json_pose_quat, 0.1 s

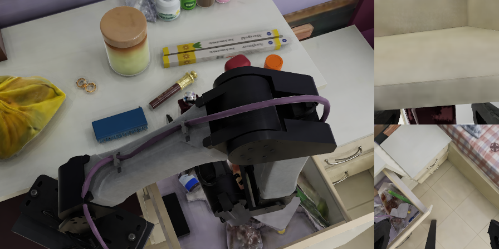R 283 -275 315, 48 0 -88, -1 -100 -1, 90. L 242 152 23, 71 70 -7, -69 71 11, 66. Camera -116 5 716, 44 18 -88, 40 -92 1
{"right": {"position": [0.283, -0.275, 0.315], "rotation": [0.004, -0.969, 0.008, -0.247], "gripper": 0.090}, "left": {"position": [0.242, 0.152, 0.023], "rotation": [0.614, -0.240, 0.692, 0.293], "gripper": 0.066}}

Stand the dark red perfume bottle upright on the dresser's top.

{"right": {"rotation": [0.005, -0.969, 0.008, -0.247]}, "left": {"position": [0.237, 0.147, 0.029], "rotation": [0.611, -0.239, 0.699, 0.285], "gripper": 0.067}}
